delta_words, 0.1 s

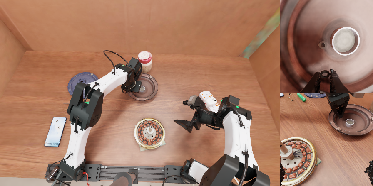R 193 636 255, -76 50 42, 49 1 87, 96. L -18 785 449, 19 97 16, 94 -13 -33, 10. Camera 825, 1 88 48, 100 -1 0

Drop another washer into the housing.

R right 0 open 1 L right 5 up 12 away 8 tipaway 2 ccw 1 tipleft 1 close 5
